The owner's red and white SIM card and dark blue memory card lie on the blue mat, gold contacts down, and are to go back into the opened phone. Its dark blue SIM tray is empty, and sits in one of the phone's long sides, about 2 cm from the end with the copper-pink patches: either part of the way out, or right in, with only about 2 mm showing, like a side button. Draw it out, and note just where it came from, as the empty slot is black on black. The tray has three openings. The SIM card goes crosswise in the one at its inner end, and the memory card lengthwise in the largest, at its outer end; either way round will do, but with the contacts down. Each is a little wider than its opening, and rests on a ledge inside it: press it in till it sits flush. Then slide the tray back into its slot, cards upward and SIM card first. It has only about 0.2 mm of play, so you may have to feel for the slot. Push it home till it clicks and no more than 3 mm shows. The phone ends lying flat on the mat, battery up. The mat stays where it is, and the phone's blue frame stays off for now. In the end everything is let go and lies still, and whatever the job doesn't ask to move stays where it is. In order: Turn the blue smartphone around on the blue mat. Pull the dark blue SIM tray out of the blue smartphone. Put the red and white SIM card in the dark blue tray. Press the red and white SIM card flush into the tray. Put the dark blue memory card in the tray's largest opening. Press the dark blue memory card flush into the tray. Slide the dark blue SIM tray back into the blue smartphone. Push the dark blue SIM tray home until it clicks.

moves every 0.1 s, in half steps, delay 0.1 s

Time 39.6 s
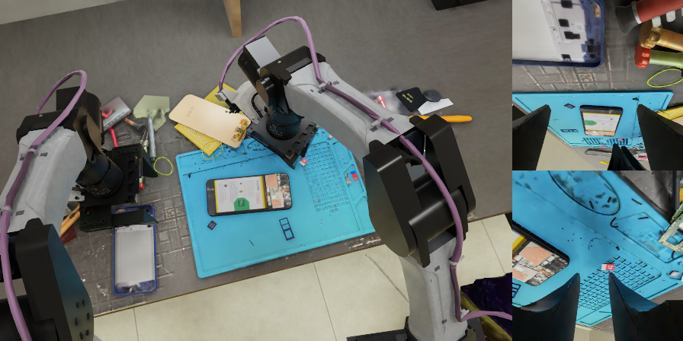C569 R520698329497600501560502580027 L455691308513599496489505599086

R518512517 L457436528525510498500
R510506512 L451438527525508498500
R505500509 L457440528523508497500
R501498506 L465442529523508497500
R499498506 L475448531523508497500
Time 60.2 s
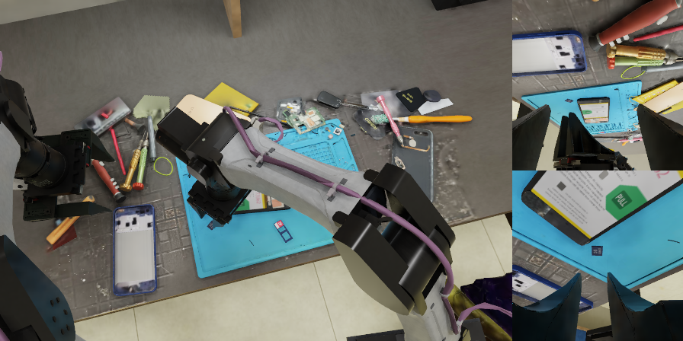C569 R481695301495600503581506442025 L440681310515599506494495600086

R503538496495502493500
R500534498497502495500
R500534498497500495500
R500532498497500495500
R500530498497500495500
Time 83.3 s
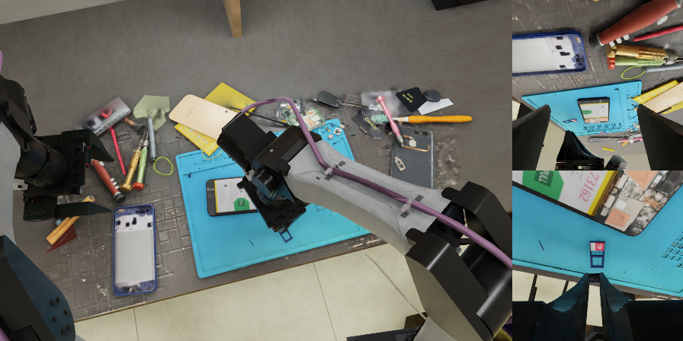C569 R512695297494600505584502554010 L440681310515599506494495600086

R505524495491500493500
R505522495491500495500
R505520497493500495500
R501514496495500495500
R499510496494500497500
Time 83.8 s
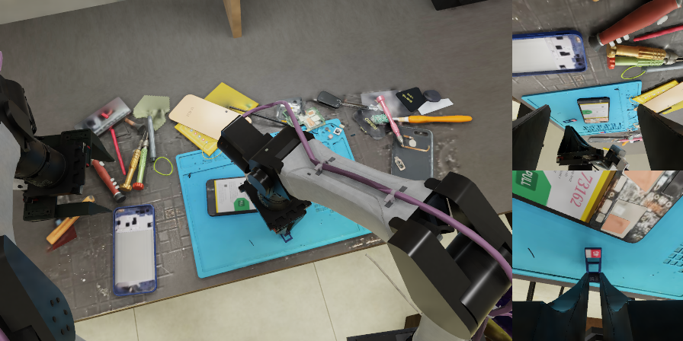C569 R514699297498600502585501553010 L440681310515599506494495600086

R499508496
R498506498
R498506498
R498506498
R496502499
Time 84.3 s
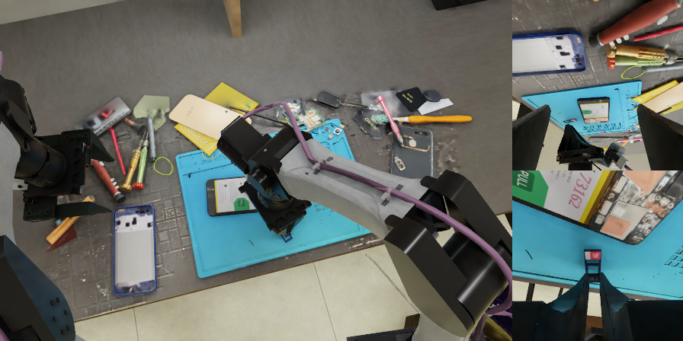C569 R514700297499600501585501553010 L440681310515599506494495600086

R494498501
R491496503
R493496503
R496498501
hold
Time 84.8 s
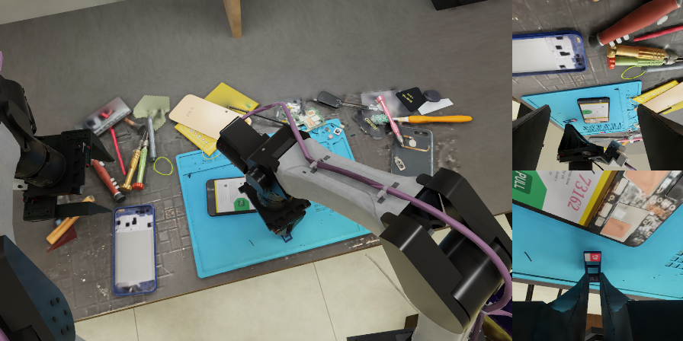C569 R514700297499600500585500553010 L440681310515599506494495600086

hold
R496498499
R496498497
R496498497
R499500496
R499500496
R499500496
hold
R499500496
R501500494
R501500496
R501500496
R501500496
R501500496
R501500496
R501500496
R503500496
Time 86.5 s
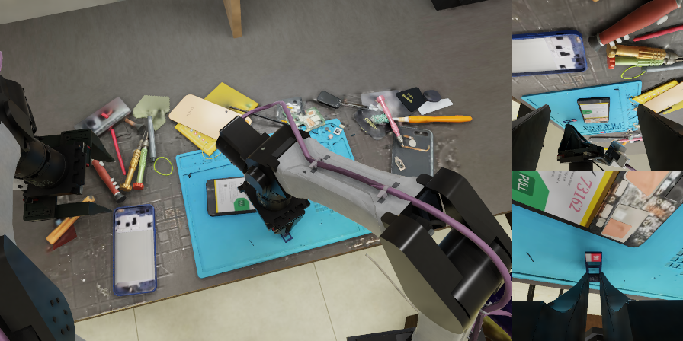C569 R513700297499600501585501553010 L440681310515599506494495600086

R503500496
R503500496
R503500496
R503500496
R503500496
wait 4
R500500500
R500504498500500498500
R502506498498500498500
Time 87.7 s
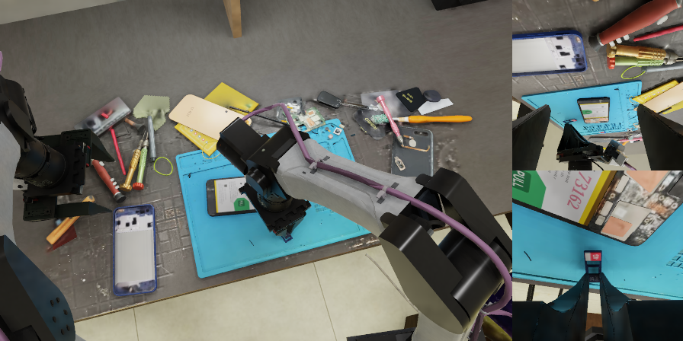C569 R514700296500600500585500553010 L440681310515599506494495600086

R502508498
R502510498496500497500
R505514497497500495500
R502512498
R502512500
R502512500
R502512500
R502512500
R502512500
R502512500
R502510500
R500506502
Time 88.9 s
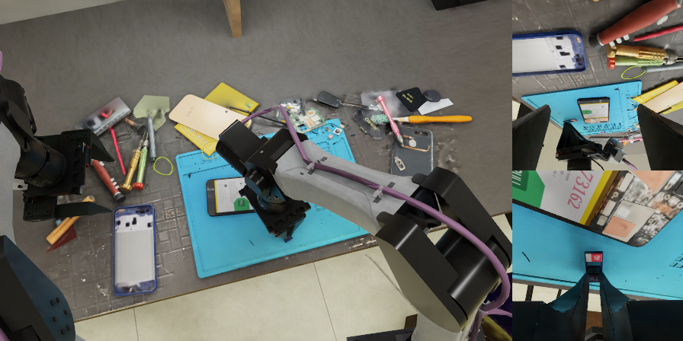C569 R514701295500600499585500553010 L440681310515599506494495600086

R500506500
R500506500
hold
hold
hold
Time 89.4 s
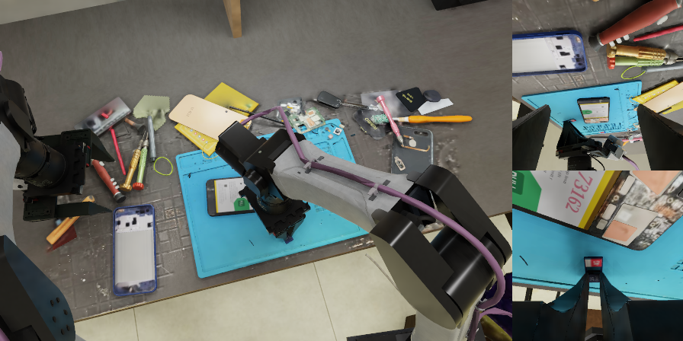C569 R514702295502600498585500553010 L440681310515599506494495600086

R500498502500500500512
R500498502500500500512
R500500502500500500508
hold
R499496504
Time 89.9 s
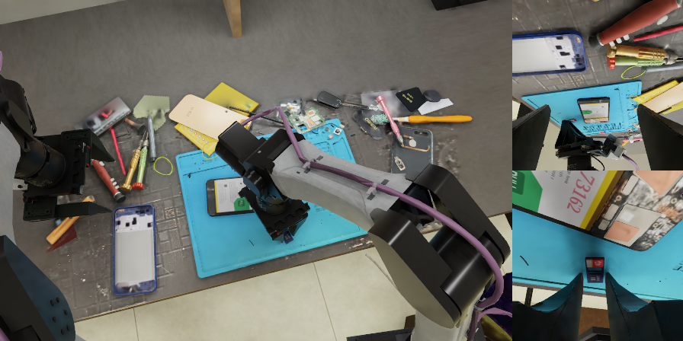C569 R514702295501600497585500553021 L440681310515599506494495600086

R499496504
R497488508503500505500
R495480509507500507500
R493474509509500507500
R495468507511500510500
R495468507509500509500
R495474505509500507500
R497482504505500505500
R499484504505500505500
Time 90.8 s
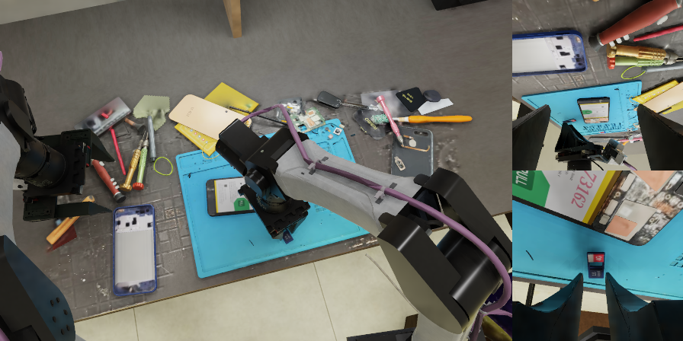C569 R514700295499600499585501553021 L440681310515599506494495600086

R499484504505500505500
R499484504505500505500
R500488502
R502494500
R504500499
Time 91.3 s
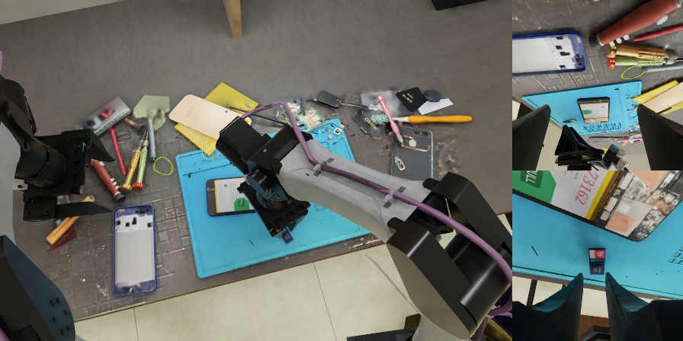C569 R513698296497600501585502553021 L440681310515599506494495600086

R505504497
R504502499
hold
hold
hold
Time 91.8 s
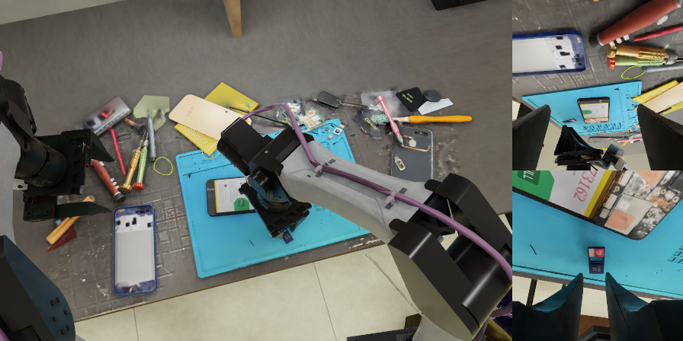C569 R513699296497600501585502553021 L440681310515599506494495600086

R500500500500500500478
R500500500500500500478
R500500500500500500492
hold
hold
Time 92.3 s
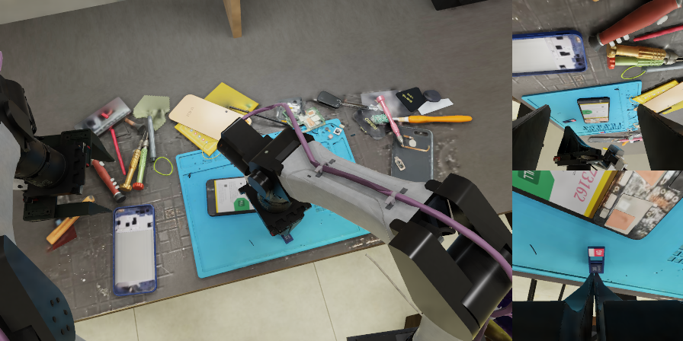C569 R513698296497600501585502553000 L440681310515599506494495600086

hold
R502510498497500495500
R505520495495500493500
R507530491491500491500 L518504503502504500490
R512540490488500488500 L536508504502508498490
R510538489488500488500 L560516503503514496468
R507530491489500490500 L580516506505516495473
R505520493493500493500 L586514507507516495485
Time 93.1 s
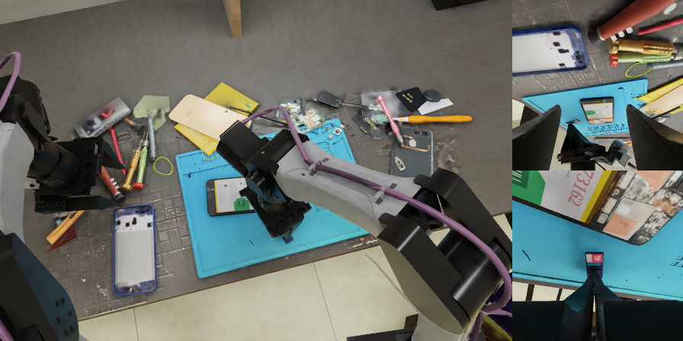C569 R514701295500600499585501553000 L445683311515599505500495600058

R505516495493500495500 L588512508507516493472
R505516495493500495500 L590512506507516491472
R505516495493500495500 L592512506507516491485
R501514496495500495500 L564506502505510493500
R500508498 L564506502505510493477
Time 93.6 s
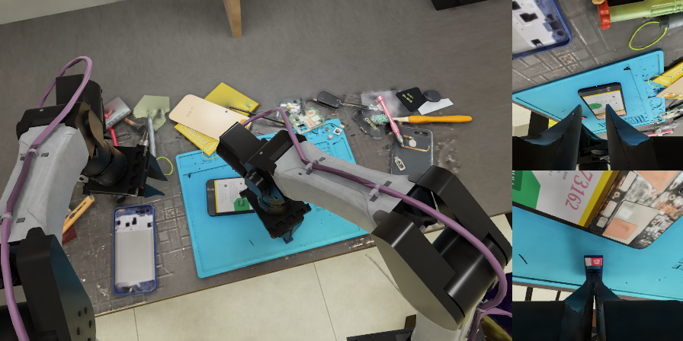C569 R515702295502600497585500553000 L463687312519598507515490598023

R500508498 L570508505505510493477
R501508496 L590512506505514493492
R503508496 L566508502503508492500
R500498500502500502500 L563518500
R498490502503500505500 L561526499
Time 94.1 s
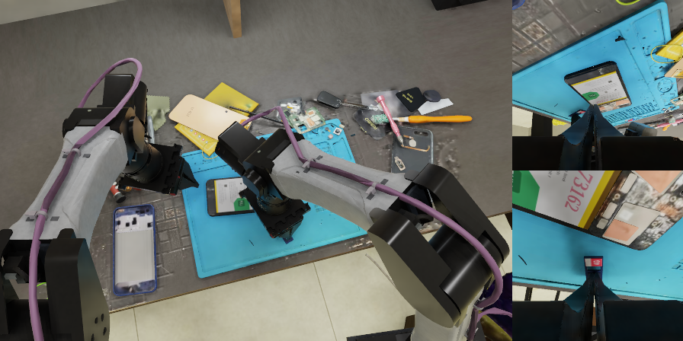C569 R515702295502600497585500553000 L475689314522597510522485596000

R495486503505500505500 L567530498
R495484503505500507500 L549526496494496497500
R493476505509500509500 L530538492492494499500
R491468507511500510500 L515544492492494499500
R491466509510500512500 L511544492492496501500
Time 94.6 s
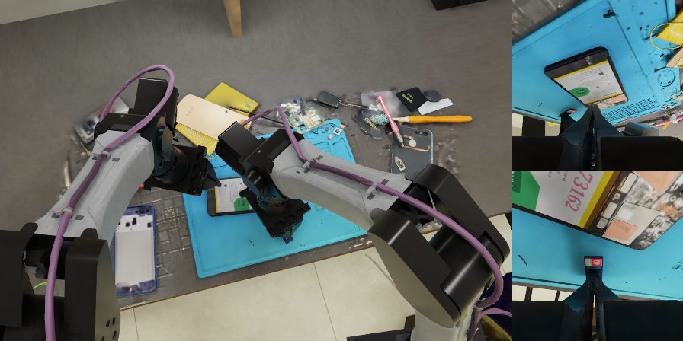C569 R515702295502600497585500553000 L484692315523597512522483596000

R490466511512500512500 L507532491492498501500
R490464511512500512500 L507522493
R495470503511500510528 L505518493
R501478496509500507528 L505516493
R503482494507500507519 L505518493
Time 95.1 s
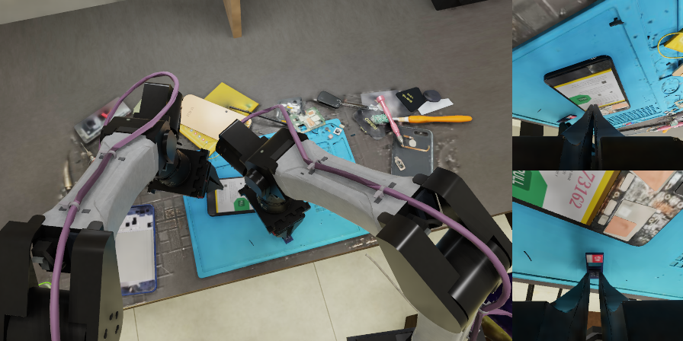C569 R514701295500600499585501553017 L484695315523597511521484597000

R503484494507500507500 L505518493
R501484494507500507500 L503514494
R501484492507500507500 L503508496
R499482496507500507500
R494478499509500507500
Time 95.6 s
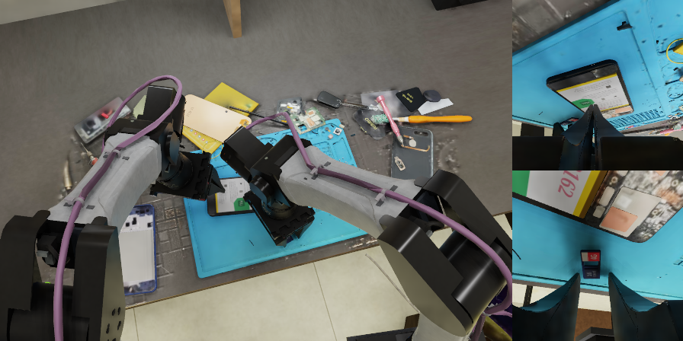C569 R516703293501600498585500553027 L485696314523597509521486597000

R494478501507500507500
R494478501507500507500
R494478501507500507500
R494478501507500507500
R492480501507500507500
R494488501505500505500
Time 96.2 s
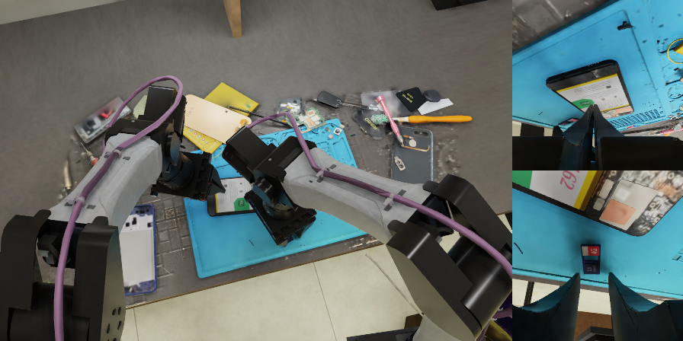C569 R516701293499600500585501553027 L485697314523597509521486597000

R498496500
hold
hold
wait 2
R500504500498500498500 L497512495496500501500
R502506498 L495524493493500503500
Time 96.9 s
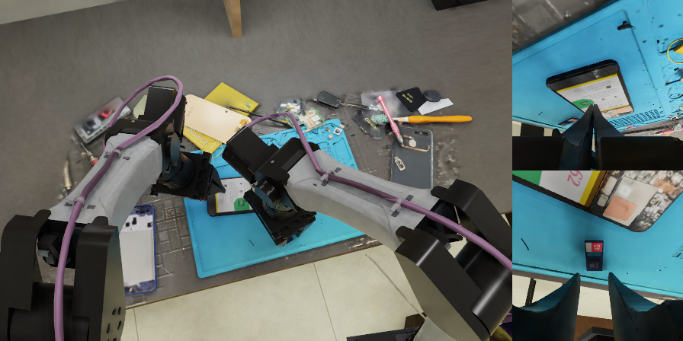C569 R515700293497600502585502553027 L485697314523597509521486597000

R502508498 L495528491493500503500
R503510496497500495500 L495524493493500503500
R505512497495500495500 L495518495495500503500
R505514495495500495500 L494516497495500503500
R505516497495500495500 L494512497
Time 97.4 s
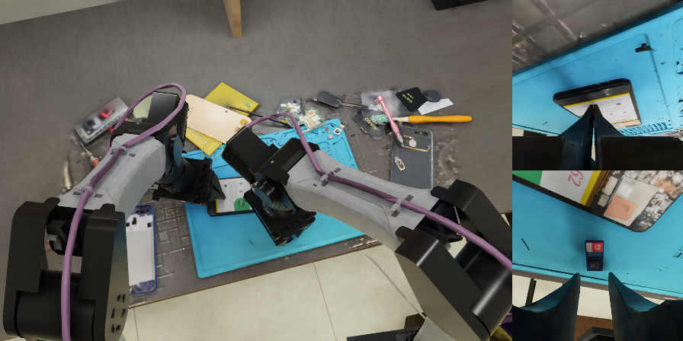C569 R515700293497600502585502553027 L485701312522597504521491597000

R507518495493500493500 L494516497495500503500
R507522493491500493500 L493522495493500505500
R507524493491500493500 L493524493493500505500
R507522493493500493500 L493522495493500505500
R507518495493500493500 L493522495493500505500
R507518495493500493500 L493522495493500505500
R507518495493500493500 L493522495493500505500
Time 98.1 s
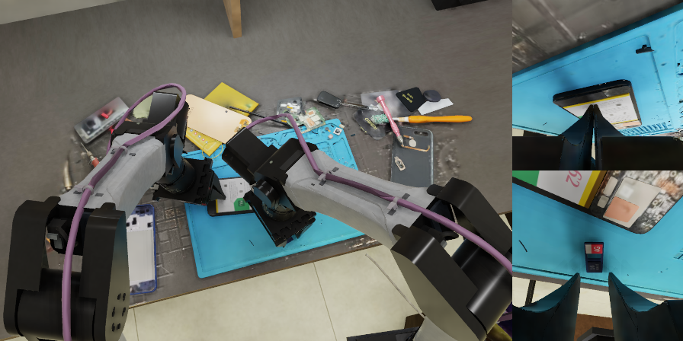C569 R516701293498600501585501553027 L485702312523597504521491597000

R507518495493500493500 L493522495493500505500
R503512496495500495500 L491522495495500507500
L491522493495500507500
L491522493493500507500
L491522493493500507500
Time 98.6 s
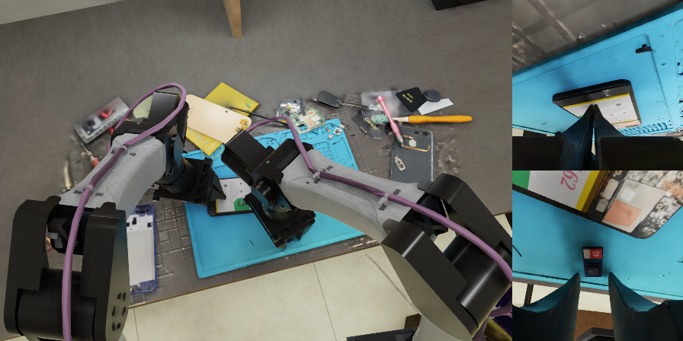C569 R516703292500600499585500553027 L485702312523597504521491597000

L491522495495500507500
L491522495495500507500
L491522493493500507500
L491522493493500507500
R502504498 L491522495495500507504
R502506498 L491522495495500507500
R502506498 L491522493495500507500
R502504498 L491522493493500507500
R502504498498500500494 L491522493493500507500
R502506498498500500494 L491522493495500507500
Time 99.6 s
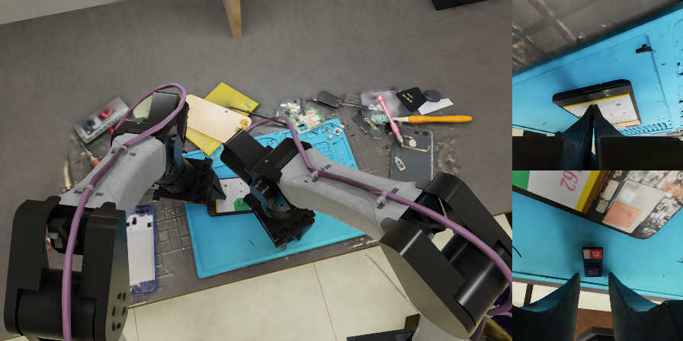C569 R516703292501600498585500553026 L485702312523597504521491597000

R502506498498500500487 L491522495495500507500
R502504498500500500487 L491522493493500507500
R502506498500500500490 L491522493493500507500
R503504496498500500495 L491522495495500507500
R503504496498500500495 L491522495495500507500
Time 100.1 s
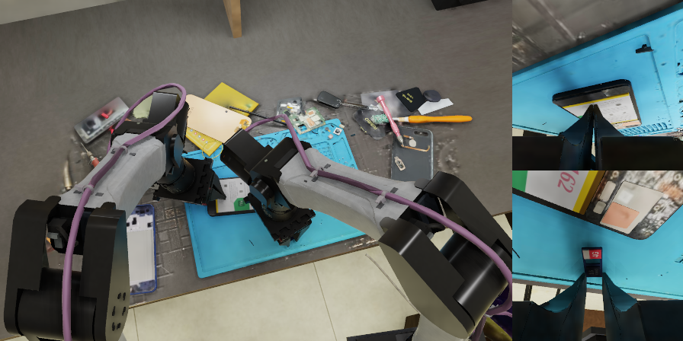C569 R516703293502600498585499553015 L485702312523597504521491597000

R503504496498500500495 L491522493493500507500
R500496500502500502504 L491522493495500507500
R498490502503500505500 L491522495495500507500
R495484503505500507500 L491522493493500507500
R493478505507500507500 L491522493493500507500
R493474507509500509500 L491522495495500507500
R493472507509500509500 L491522495495500507500
R493478505507500507500 L491526493493500507500
R495484503505500507500 L491528493493500507500
R495484503505500507500 L491528493493500507500
R495484503505500507500 L491528493493500507500
R495484503505500507500 L491528493493500507500
R495484503505500507500 L491528491493500507500
R495484503505500505500 L489528492493500507500
R495484503 L489528492493500507500
R495486503 L491528493493500507500
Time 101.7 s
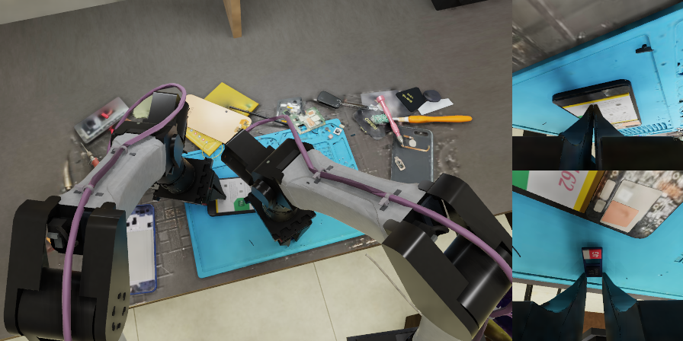C569 R516702293500600500585500553014 L485702312523597504521491597000

R498490502 L491528493493500507500
R498496502 L489528492493500507500
L489528492493500507500
L489528492493500507500
L491528493493500507500
L489528492493500507500
R502498500496510499500 L489528492493500507500
R504496503494518497500 L489528490493500507500
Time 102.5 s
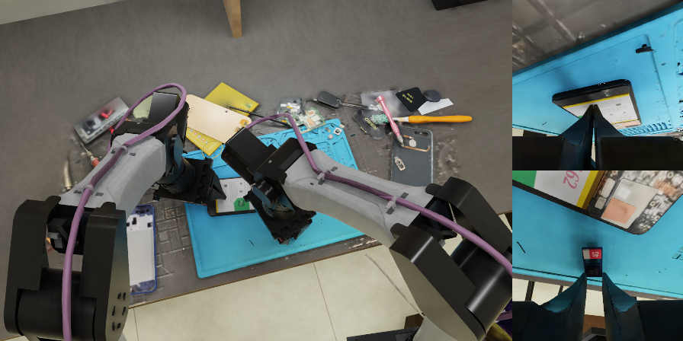C569 R516701293499600501585500553014 L485702312523597504521491597000

R503496505492526497500 L491528493493500507500
R500498510492530497500 L489528490493500507500
R498504516494524499500 L489528492493500507500
R499512520496516499500 L489528490493500507500
R499520520496510497500 L489528490493500507500
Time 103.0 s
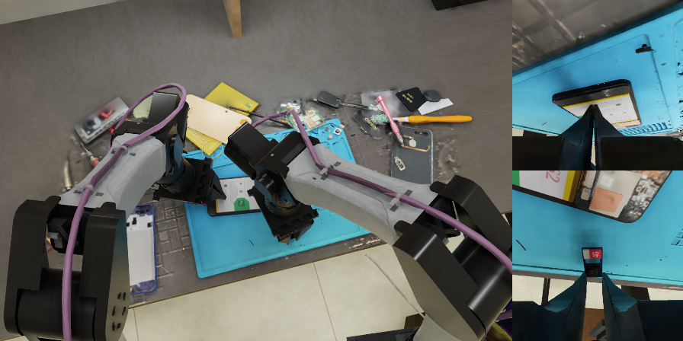C569 R516699293500600498591501542014 L485702312523597504521491597000

R499522520496506497500 L489528492493500507500
R500518516 L489528492493500507500
R500514514 L489528492493500507500
R498512514 L491528491493500507500
R498512514 L491528493493500507500
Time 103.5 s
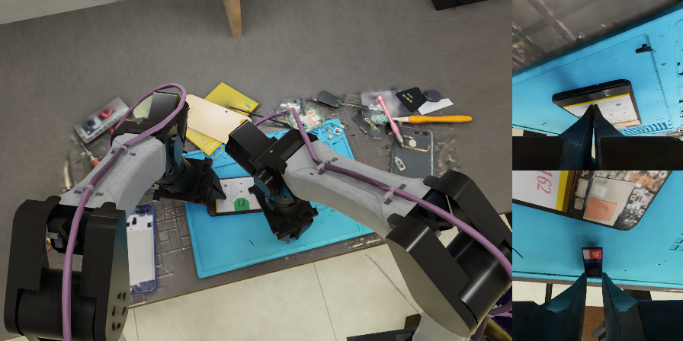C569 R516700294501600497591500541014 L485702312523597504521491597000

R498512514 L489528492493500507500
R500510510 L489528492493500507500
R499506506 L489528492493500507500
R497502504 L489528490493500507500
L489528490493500507500
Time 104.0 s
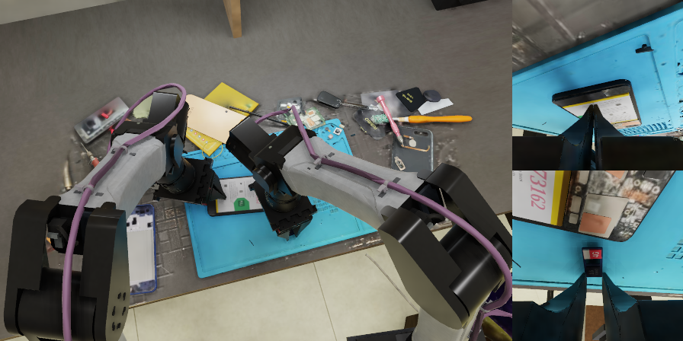C569 R516702295502600497592500540014 L485702312523597504521491597000

L489528490493500507500
L489528490493500507500
L489528490493500507500
L489528490493500507500
R501500504 L489528492493500507500
R501502506 L489528492493500507500
R503502509 L489528490493500507500
R503502509 L489528492493500507500
R503502509 L489528492493500507500
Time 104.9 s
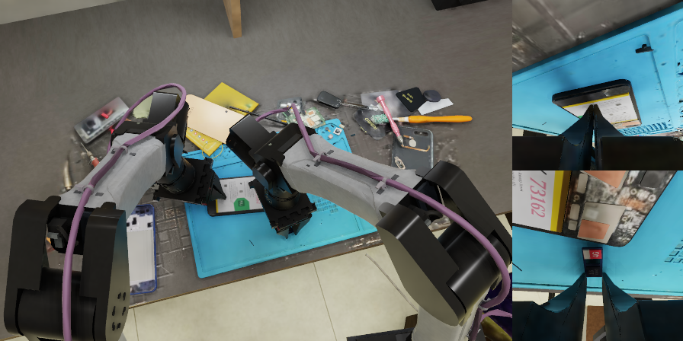C569 R516702296501600496592500539014 L485702312523597504521491597000

R501500508 L489528492493500507500
R501500506 L489528492493500507500
R501500506 L489528490493500507500
R501498504 L489528490493500507500
R503498505 L489528490493500507500
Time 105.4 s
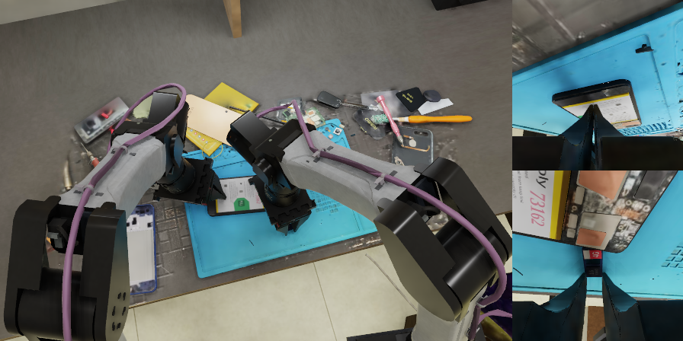C569 R516702298500600496592501539014 L485702312523597504521491597000

R504496503 L489528490493500507500
R503496505 L489528492493500507500
R503496505 L489528490493500507500
R503496505 L489528490493500507500
R503496505 L489528492493500507500
R503498505 L489528492493500507500
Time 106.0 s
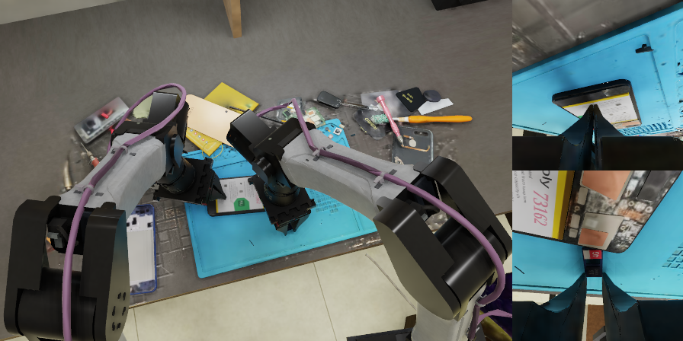C569 R516702298500600495592502539014 L485702312523597504521491597000

R503498505 L489528492493500507500
R501498504 L489528492493500507500
R501498504 L489528492493500507500
L489528492493500509500
L489528490493500509500
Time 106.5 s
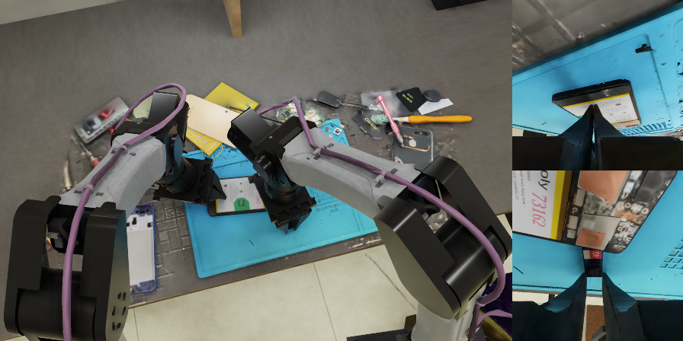C569 R516702298500600496592501539014 L485702312523597504521491597000

L489528492493500507500
L489528492493500509500
L489528490493500509500
L489528492493500509500
L489528492493500507500
L489528492493500509500
R500500498500508500500 L489528492493500509500
R500500498500514500500 L489528492493500507500
R503500496500520500500 L489528492493500507500
R503500496500524500500 L489528490493500509500
R503500496500526500500 L489528490493500509500
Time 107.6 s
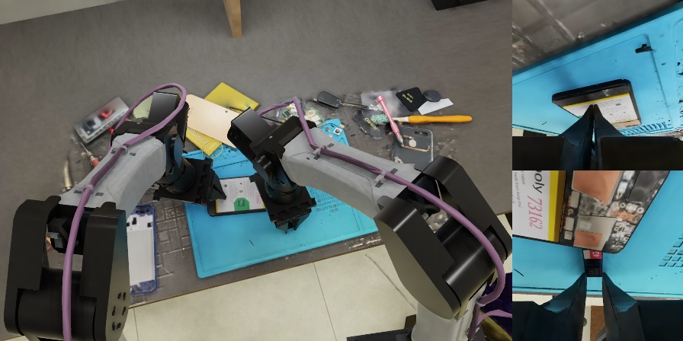C569 R516702298501600496593500536014 L485702312523597504521491597000

R505500495500528500500 L489528492493500509500
R505500495500528502500 L489528492493500509500
R505500495500528502500 L489528492493500509500
R507500495500522502500 L489528492493500509500
R509500495500516500500 L489528492493500509500
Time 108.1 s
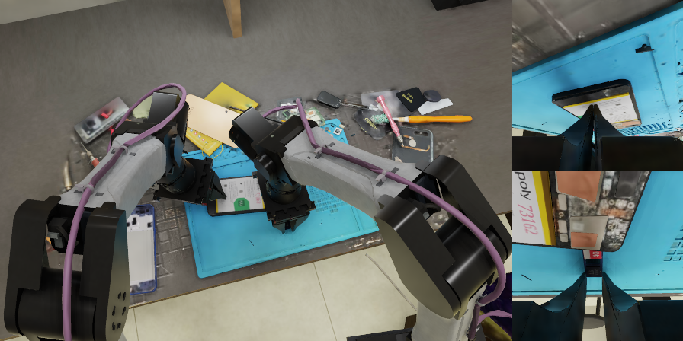C569 R515702298501600496597500523014 L485702312523597504521491597000

R509500497500512500500 L489528492493500509500
R509500497500510500500 L489528492493500509500
R510500498500508500500 L489528492493500509500
R510500498500508500500 L489528492493500509500
R510500498 L489528492493500509500
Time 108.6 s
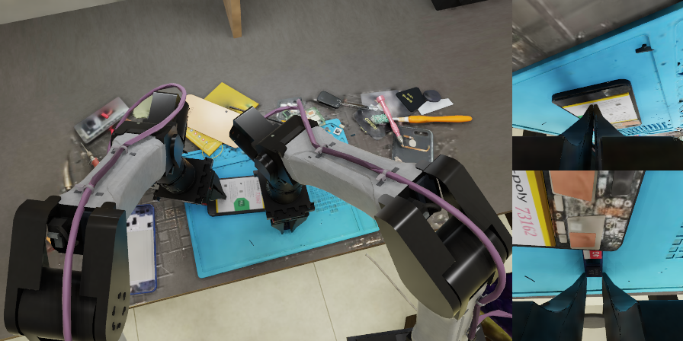C569 R515702298500600496598500519014 L485702312523597504521491597000

R509500495 L489528492493500509500
R509500493 L489528492493500509500
R509500495 L489528492493500509500
R509500497 L489528492493500509500
R509500497 L489528492493500509500
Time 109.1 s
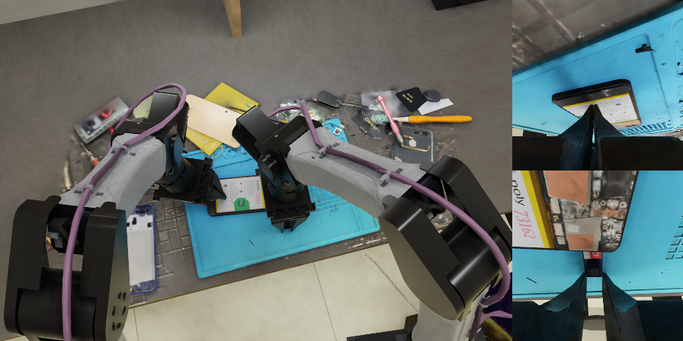C569 R515702298499600496599502517014 L485702312523597504521491597000

R507500497 L489528492493500509500
R507500497 L489528492493500509500
R506500499 L489528492493500509500
R506500499 L489528492493500509500
R506500499 L489528492493500509500
R506500499 L489528492493500509500
R506500499 L489528492493500509500
R504500501 L489528492493500509500
R504500501 L489528492493500509500
R504500501 L489528492493500509500
L489528492493500509500
L489528492493500509500
R493502505 L489528492493500509500
R473498502500496510500 L489528492493500509500
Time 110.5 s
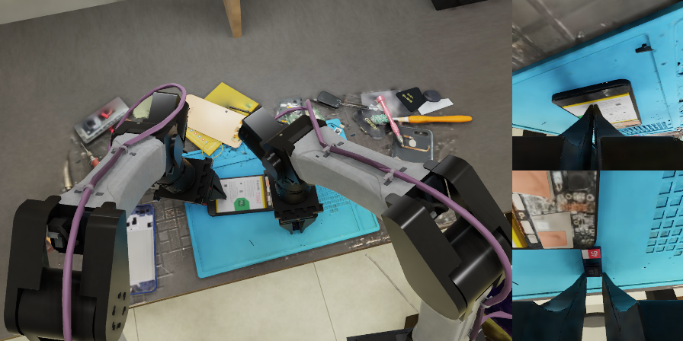C569 R519702298505600496599496515015 L485702312523597504521491597000

R472498498500496512500 L489528492493500509500
R474498496498496512500 L489528492493500509500
R478498497498498510500 L489528492493500509500
R484498498499498506500 L489528492493500509500
R488498498 L489528492493500509500
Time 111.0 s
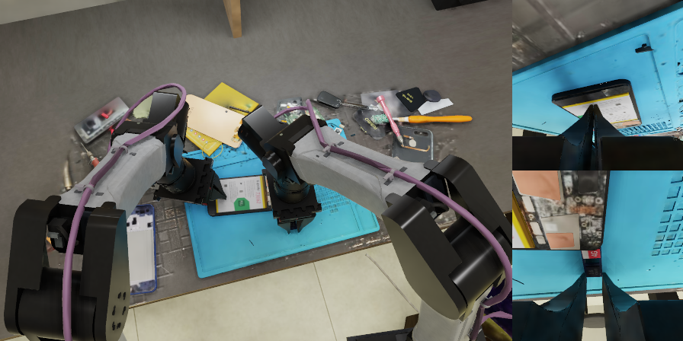C569 R518702298502600496599499515015 L485702312523597504521491597000

R492498501 L489528492493500509500
R494498501 L489528492493500509500
R496498501 L489528492493500509500
R498498502 L489528492493500509500
R498498502 L489528492493500509500
R497498504 L489528492493500509500
R497498504 L489528492493500509500
L489528492493500509500
L489528492493500509500
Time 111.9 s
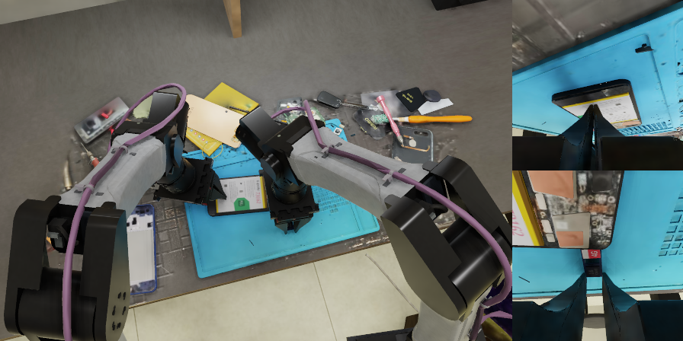C569 R516702298500600496599500516015 L485702312523597504521491597000

L489528492493500509500
R500500498 L489528492493500509500
R501500492 L489528492493500509500
R502498488 L489528492493500509500
R505498483 L489528492493500509500
R507498481 L489528492493500509500
R510500477 L489528492493500509500
R514506474 L489528490493500509500
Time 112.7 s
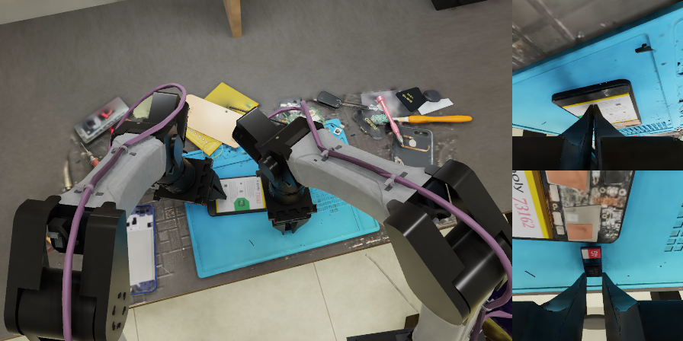C569 R515700297499600497598502518015 L485702312523597504521491597000

R516508474 L489528492493500509500
R516506478498494498500 L489528492493500509500
R513504480498486498500 L489528492493500509500
R513502480500478498500 L489528492493500509500
R516504478501474496500 L489528492493500509500
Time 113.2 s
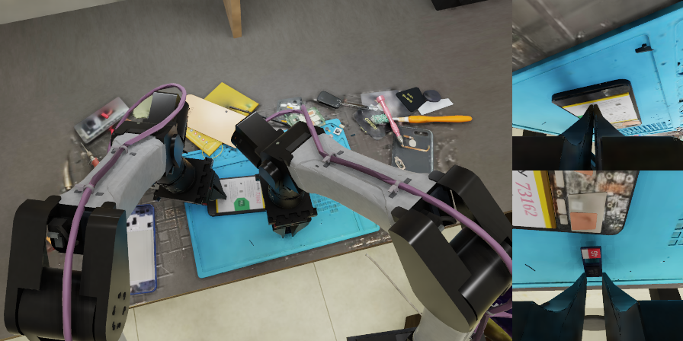C569 R515700296499600497598502521015 L485702312523597504521491597000

R517502480501472496500 L489528492493500509500
R519504483501472496500 L489528492493500509500
R521506485499478496500 L489528492493500509500
R520508487499486496500 L489528490493500509500
R520508487499492494500 L489528492493500509500
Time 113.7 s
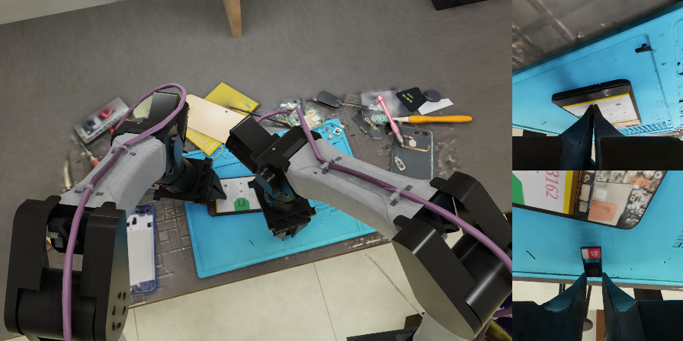C569 R514699294498600498593503536015 L485702312523597504521491597000

R518508487499496494500 L489528492493500509500
R518508487499498494500 L489528492493500509500
R518508487 L489528492493500509500
R516508490 L489528492493500509500
R509504493 L489528492493500509500
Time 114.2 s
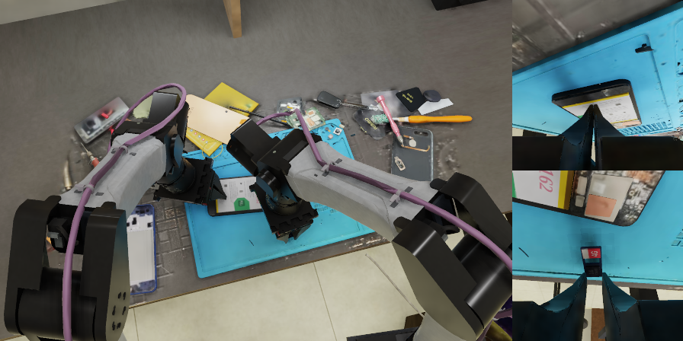C569 R516700293499600498593501537015 L485702312523597504521491597000

R505502497 L489528490493500509500
L489528492493500509500
L489528492493500509500
L489528492493500509500
L489528492493500509500
R499500504 L489528492493500509500
R499500508 L489528492493500509500
R498504512 L489528492493500509500
R498508516 L489528492493500509500
